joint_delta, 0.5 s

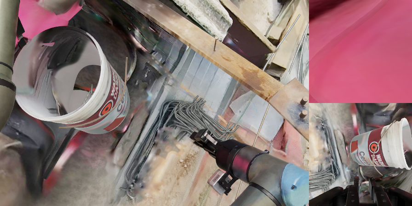R joints 76 -100 120 -110 -45 -7, 460 11 369, 17 70 -69, 3 70 71, 21. L joints 126 -54 55 -64 -100 38, 448 637 329, -26 -39 -88, -6 92 -39, 63. Camera 189 -23 1242, 32 19 -93, 52 -85 0

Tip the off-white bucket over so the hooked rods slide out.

R509514500490512509499 L500499515491496502499
